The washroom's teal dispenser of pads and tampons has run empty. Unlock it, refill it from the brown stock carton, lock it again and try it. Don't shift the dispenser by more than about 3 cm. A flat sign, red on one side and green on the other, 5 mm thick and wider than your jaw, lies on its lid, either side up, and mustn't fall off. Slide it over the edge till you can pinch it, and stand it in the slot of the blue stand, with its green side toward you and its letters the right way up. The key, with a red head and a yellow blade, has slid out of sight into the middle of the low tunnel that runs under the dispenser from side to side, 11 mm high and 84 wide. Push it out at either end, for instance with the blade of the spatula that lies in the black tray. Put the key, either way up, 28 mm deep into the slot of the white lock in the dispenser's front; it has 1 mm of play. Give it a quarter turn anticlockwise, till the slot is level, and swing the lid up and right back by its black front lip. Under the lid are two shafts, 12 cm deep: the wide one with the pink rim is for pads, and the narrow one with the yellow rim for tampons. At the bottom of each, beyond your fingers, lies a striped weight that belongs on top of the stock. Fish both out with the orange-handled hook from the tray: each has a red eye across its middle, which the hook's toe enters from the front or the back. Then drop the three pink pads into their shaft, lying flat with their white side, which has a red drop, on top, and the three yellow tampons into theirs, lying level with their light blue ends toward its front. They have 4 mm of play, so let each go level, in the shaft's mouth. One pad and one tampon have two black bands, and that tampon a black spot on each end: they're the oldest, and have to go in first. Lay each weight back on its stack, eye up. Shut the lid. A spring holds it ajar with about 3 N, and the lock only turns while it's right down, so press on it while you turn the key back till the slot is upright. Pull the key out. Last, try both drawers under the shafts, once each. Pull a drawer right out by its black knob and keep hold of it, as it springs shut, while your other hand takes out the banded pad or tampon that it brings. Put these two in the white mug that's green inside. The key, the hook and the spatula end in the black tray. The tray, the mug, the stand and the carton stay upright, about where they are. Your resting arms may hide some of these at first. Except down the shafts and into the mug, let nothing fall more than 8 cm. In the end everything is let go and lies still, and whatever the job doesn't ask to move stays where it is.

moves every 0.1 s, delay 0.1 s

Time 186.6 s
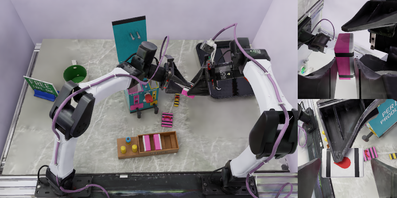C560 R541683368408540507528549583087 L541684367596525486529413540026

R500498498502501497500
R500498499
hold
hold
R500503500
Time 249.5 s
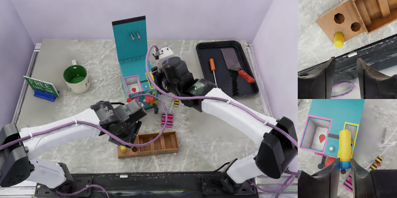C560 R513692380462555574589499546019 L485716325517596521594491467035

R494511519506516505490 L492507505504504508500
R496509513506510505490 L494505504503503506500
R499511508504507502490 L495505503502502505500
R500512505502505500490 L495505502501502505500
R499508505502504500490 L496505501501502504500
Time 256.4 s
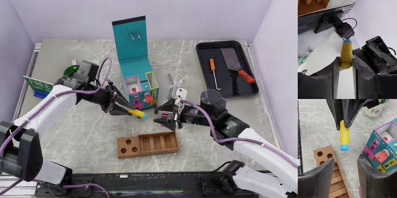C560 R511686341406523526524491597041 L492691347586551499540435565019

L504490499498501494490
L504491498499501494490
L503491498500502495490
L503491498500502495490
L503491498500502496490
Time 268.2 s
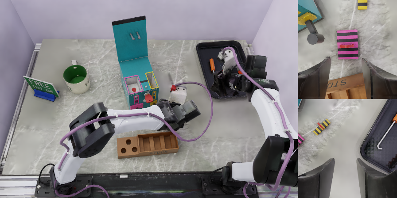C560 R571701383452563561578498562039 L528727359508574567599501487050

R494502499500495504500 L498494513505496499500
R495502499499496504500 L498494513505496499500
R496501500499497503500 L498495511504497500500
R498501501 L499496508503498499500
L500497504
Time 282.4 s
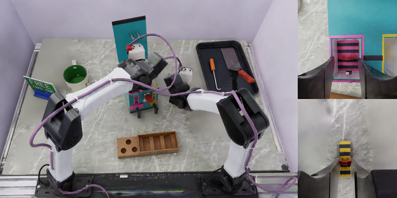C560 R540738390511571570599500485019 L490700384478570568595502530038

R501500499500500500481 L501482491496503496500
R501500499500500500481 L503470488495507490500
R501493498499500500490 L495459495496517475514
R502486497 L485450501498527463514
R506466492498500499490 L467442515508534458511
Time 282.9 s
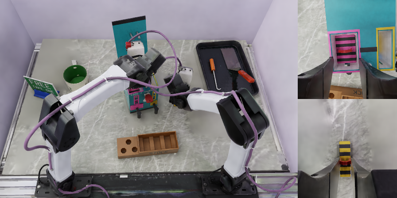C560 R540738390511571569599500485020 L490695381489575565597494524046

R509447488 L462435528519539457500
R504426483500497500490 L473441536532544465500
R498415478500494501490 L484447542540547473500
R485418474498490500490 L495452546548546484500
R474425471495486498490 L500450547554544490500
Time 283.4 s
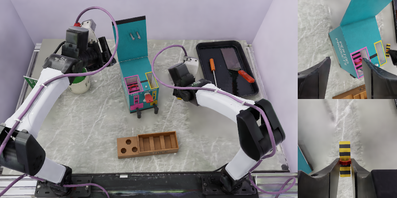C560 R541716388509569571599502486020 L467678393537555575587452492052

R458435472494480497490 L505452549557540497500
R451441473493476496490 L507460550556536502500
R444455484494473496490 L508474542545527505500
R436470495495471496490 L507483531535521506500
R442500506496475495490 L505481516525514505500
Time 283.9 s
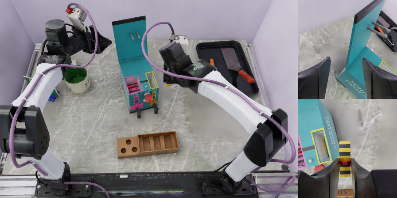C560 R523686385489567573599505510020 L464671413565516574574465443052

R452521511497480495490 L503477507519510503500
R474532511497488496490 L501478501515507502500
R486529513499494498490 L501483499511505501500
R492518510501497500490 L500488499509505501500
R495515505 L500489499508504501500
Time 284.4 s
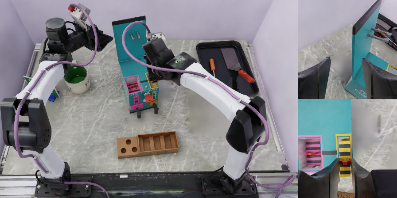C560 R510692388481571567596500528020 L465669416570509571571474434052

R497513503 L500490499508504501500
R498511502 L500492499506504501500
R497507502 L500495499504503500500
R497506502 L500498499
R497507501
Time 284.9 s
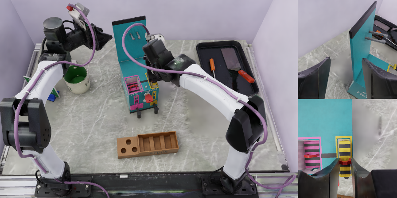C560 R510694389480571568596500528020 L465666416572505569568479430052

R497507501 L500502500
R498507500 L500503500
R498505500 L500503501
R499503500 L500503501
L500503500
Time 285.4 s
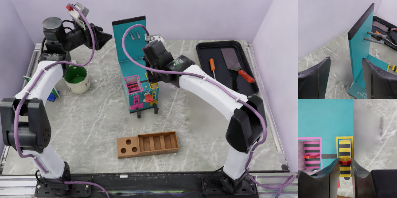C560 R509695389479571568596500529020 L465665416573504568568480429052

L499503501
L500503501
L500503500
L499503500
L499502500
L500502500
L500502500
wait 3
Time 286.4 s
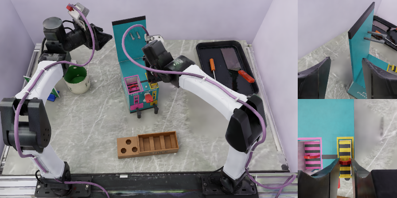C560 R509695389479571568596500529020 L465666416573504568568480429052

hold
R500502500
R500503501
R498506500
R497509500
R497512500
R497512500500500500490
R497510501
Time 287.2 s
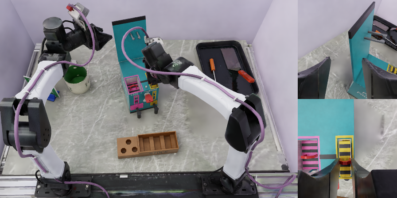C560 R509698389480572567596500529020 L465666416573505569568479429052

R497508501500500500490
R497505501
R497502501
R498500500
R498500500
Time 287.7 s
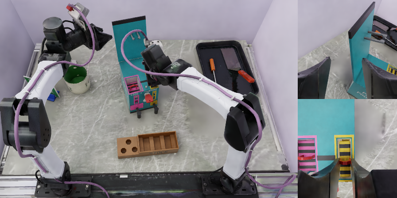C560 R509701389481572566596499529019 L465666416573505569568479429052

hold
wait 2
R499501500500500500514
R500500500500500500511
R500500500500500500510
hold
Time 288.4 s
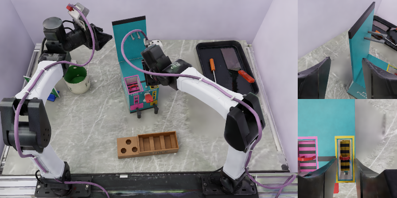C560 R509701389480572567596499529030 L465666416573505569568479429052

R502497498 L501500500
R503493496 L503500500
R504479492505501500500 L507501503500499500500
R505464489509501502500 L511501507
R508460475523502506516 L519501512500498500500
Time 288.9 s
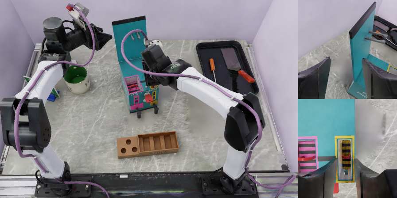C560 R509701389480572567596499529030 L465666416572505569569479430052

R510455464537502511516 L528498515
R509464452549504519512 L530492515
R501464454558506527500 L528489513503500500500
R491482468554507530500 L518489508
R487498476548507531500 L510490505
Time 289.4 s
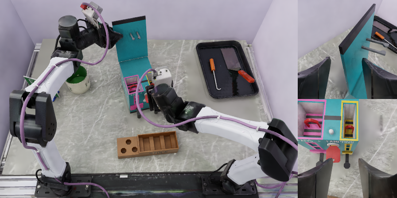C560 R513702369472543586594496533045 L475669421572506569568478430052

R491514482535505521500 L505491500504499502477
R494528484524503511500 L503489497506499504477
R499518488517503508500 L505488490510500509483
R500497496512503508500 L506486483514500514500
R497470505510504512500 L507485472519500519500
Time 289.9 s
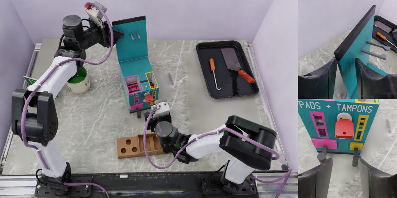C560 R510718362469518593594492533045 L477670421571508570570482431029

R496467506508504512500 L507481463523500523500
R498477504505503507500 L508480457527500526500
R498482503503502505500 L510482455529501528500
R498486502502501504500 L510489455530502529500
R497488501502500503500 L509494457530502530500
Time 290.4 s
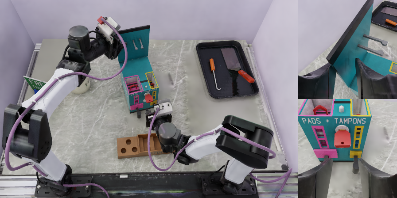C560 R510713363471509595596498529045 L482669408570511571569515430029

R497492501 L508501459530503530500
R497497500 L507504461531504529500
R498500500 L507507463531505528500
R498501499 L506507466532506526500
R499502499 L506506470532506524500
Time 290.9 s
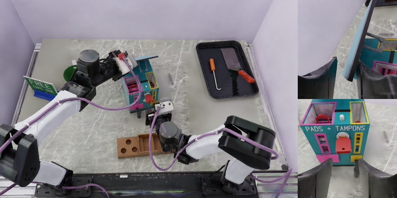C560 R510710364471507595596500529045 L488677391572518568551554433029

R499502499 L506505471531507522500
R500502499 L506505471529508519500
R500502500 L506506470528508516500
R500502500 L506507470526509514500
R500502500 L506508470524509514500
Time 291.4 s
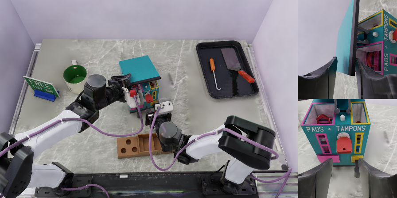C560 R510710364471506595596500529046 L490690378573524564524578443029

R500502500 L506499475523509512509
R500502500 L506490479522509511509
R500502500 L505480488520507506507
L504478493516505503500
L503486498513503499500
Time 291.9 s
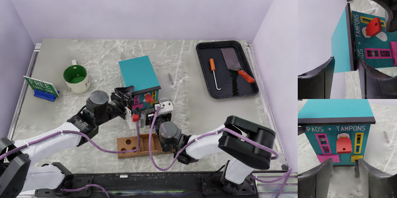C560 R510710364471506595596500529045 L492696369576526559505589455037

R500502500 L503493499512502497500
L502503500510502497500
R500502499 L502514502508501497500
L502517502506501498500
L502515501506501498500
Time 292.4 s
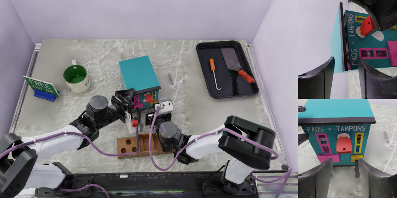C560 R510710364471506595596500529045 L493701368577523560504591459038

L502509500506501498500
L501514498504501499500
L500519498
L499524497
L498526496497501503500
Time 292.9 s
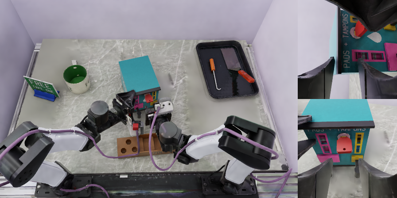C560 R510710364471506595596500529045 L493705369578516561507594466038

L498527494495501504500
L497527494493501505500
L498527493493501505500
L497527493492501506500
L497527493492501506500
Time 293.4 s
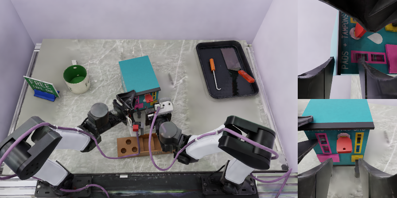C560 R510710364471507595596500529045 L494705370578513561509595469038

L497527493492501506500
L497527493492501506500
L497527493492501506500
L497525494492501506500
L497524494492501505500
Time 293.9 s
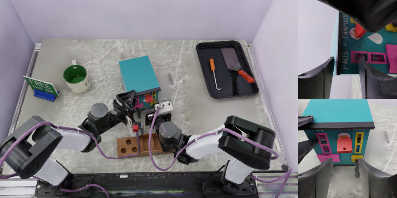C560 R509710364471507595596500530045 L494705370578512561509595470039

L497524493492501505500
R498501505 L498524493492501505500
R496501509499499500500 L498524493492501505500
R492501518 L497524493492501505500
R488499526 L497524494492501505500
R488497531 L497524494492501505500
R490496529 L497524493492501505500
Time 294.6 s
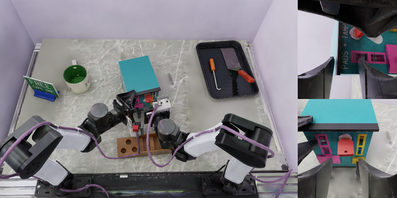C560 R508711367469508595595499531045 L494705370578512561509595470039

R493496521501501501500 L498524493492501505500
R495496516 L498524493492501505500
R496495511 L497524493492501505500
R497494509 L497524494492501505500
R499494508 L497524494492501505500
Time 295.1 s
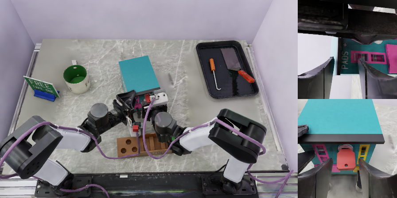C560 R506712372469509595595499531045 L494705370578512561509595470039

R498494508 L497524493492501505500
R499494508 L498524493492501505500
R499494508 L498524493492501505500
R499494507 L498524493492501505500
R499496504 L497524494492501505500
R499498501 L497524494492501505500
